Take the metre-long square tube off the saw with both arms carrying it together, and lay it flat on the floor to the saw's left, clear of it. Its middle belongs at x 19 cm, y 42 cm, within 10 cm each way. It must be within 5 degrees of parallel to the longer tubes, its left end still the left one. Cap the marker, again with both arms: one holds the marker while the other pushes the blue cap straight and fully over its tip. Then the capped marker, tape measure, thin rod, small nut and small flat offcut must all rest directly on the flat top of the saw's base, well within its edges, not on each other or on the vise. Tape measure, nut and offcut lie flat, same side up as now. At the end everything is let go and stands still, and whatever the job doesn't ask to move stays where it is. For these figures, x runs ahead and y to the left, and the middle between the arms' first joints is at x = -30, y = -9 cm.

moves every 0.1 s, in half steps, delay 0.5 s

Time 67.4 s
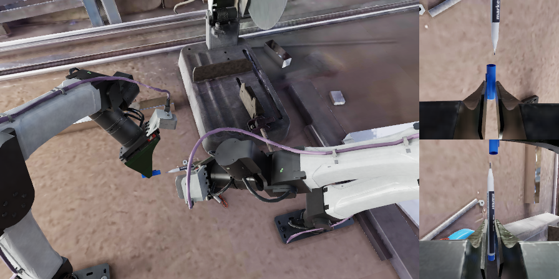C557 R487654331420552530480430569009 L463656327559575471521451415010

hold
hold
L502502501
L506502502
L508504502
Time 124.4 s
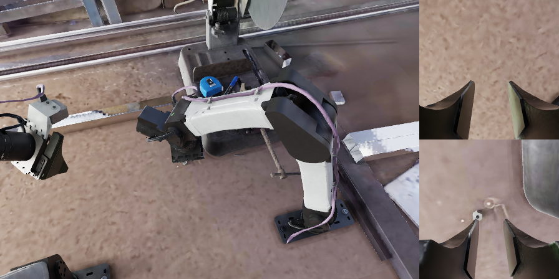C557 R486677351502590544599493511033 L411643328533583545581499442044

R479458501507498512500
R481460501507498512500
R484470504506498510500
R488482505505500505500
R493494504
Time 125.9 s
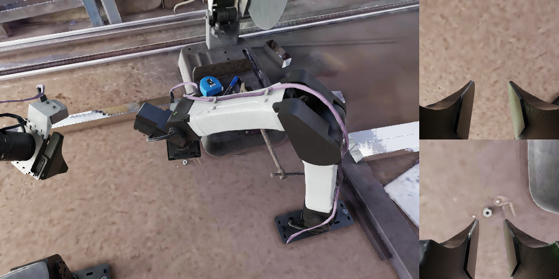C557 R483671351495587549599499512033 L411643328533583545581499442044

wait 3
R498510499
R498518499
R496530499
R499536498498502499500
R501540496
R505534495
R510536492
R515538491498502493500
R517542490498502493500
R519544491496502493500
R521540491498500493500
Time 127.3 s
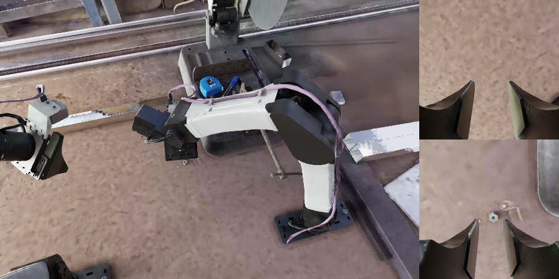C557 R480674352493587549599501511033 L411643328533583545581499442044

R519536491498500493500
R519530491498500493500
R519526493498500493500
R521524491498500493500
R521524491496500493500
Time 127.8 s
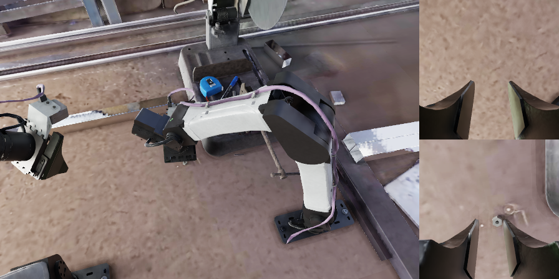C557 R479678352493587549599502510033 L411643328533583545581499442044

R523524492496500491500
R519520493498500493500
R514514495
R507506496
R507504498
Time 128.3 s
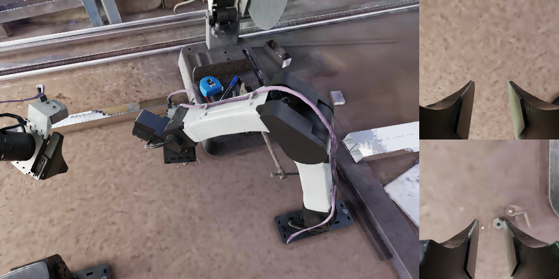C557 R479679352493587549599502510033 L411643328533583545581499442044

R505504497
R505504497
R505504497
R505504497
R505504497
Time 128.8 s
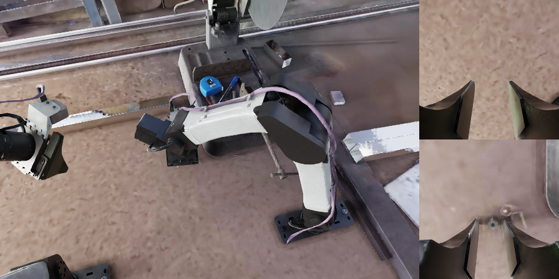C557 R481681351495587549599499511033 L411643328533583545581499442044

R505504497
R505504497
R505504497
R505504497
R505504497499500498467
R505504497499500498467
R505504497496500499483
R505504495496500499489
R503504495496500499489
R505504495496500499489
R501500496
R499496498498500501490
R494480500
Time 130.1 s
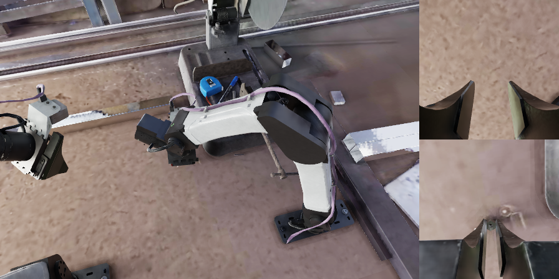C557 R481681352495587550599499510012 L411643328533583545581499442044

R487466501500500506490
R487438503500500506490
R485412502500500506490
R487388501
R487370503500500508490
R496382499500500506490
R503402497499500504490
R505430495
R503444497
R494446500500500506490
R487446503501500511490
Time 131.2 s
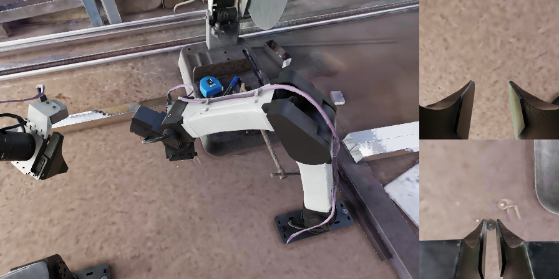C557 R480670352497587549599498510012 L411643328533583545581499442044

R484446504503500511490
R484448504503500511490
R484452504503500511490
R491466502502500509490
R498486499
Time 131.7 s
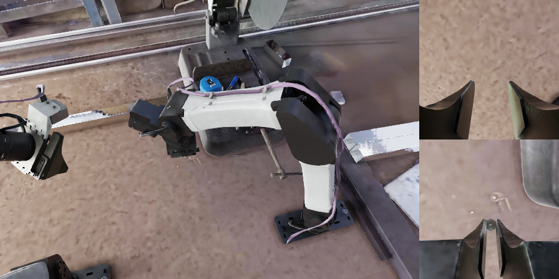C557 R483668351501588548599494510012 L411643328533583545581499442044

hold
R500506500
R500506500
R499506502
R499506502
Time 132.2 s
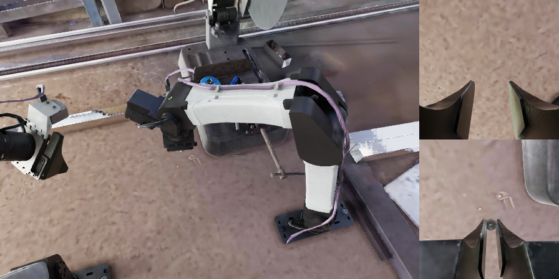C557 R481661351495587549599500510012 L411643328533583545581499442044

R499506502
R499506502
R499506502
R499506502
R500506500
R503494505
R508482510
R522458527500502500490
R538436543500504500490
R552430559500506500490
R564432564501504498490
R565440559501502498490
R565458559501500498490
R563468558501500498490
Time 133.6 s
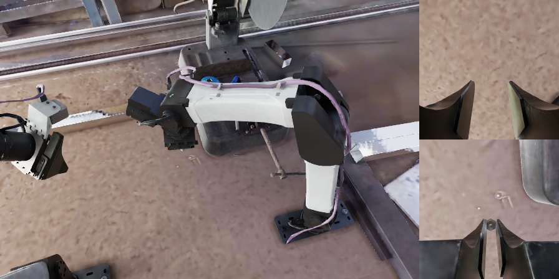C557 R483659354497588548600499507012 L411643328533583545581499442044

R565474561501500498490
R545480541
R545490541501496498490
R546496545
R553500558502496501490
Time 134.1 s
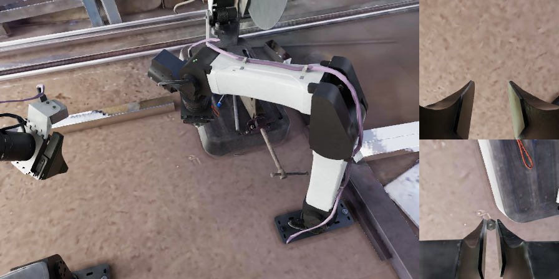C557 R495651368501588548600500499012 L411643328533583545581499442044

R555512564504498501490
R543520557505498503490
R527520540505494503490
R511524528505492503490
R501528521507492504490
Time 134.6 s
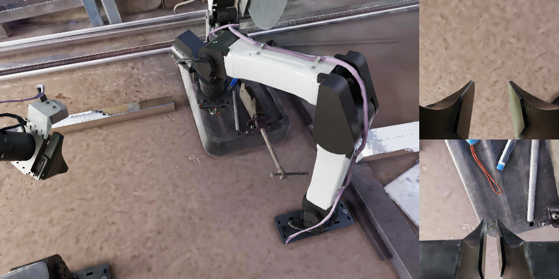C557 R506651378505589546600497494012 L411643328533583545581499442044

R498530516505492503490
R498526514505494503490
R496520515505494503490
R496520514505494503490
R497522510504494501490
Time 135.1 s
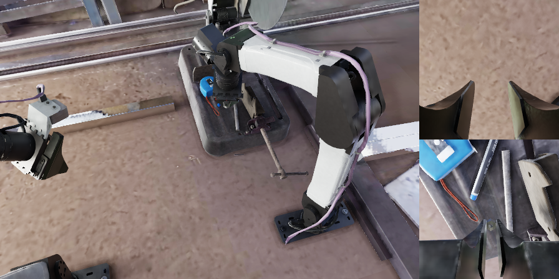C557 R513656385506588546600497492012 L411643328533583545581499442044

R500526508
R499520510
R500520508
R499520510
R500520506
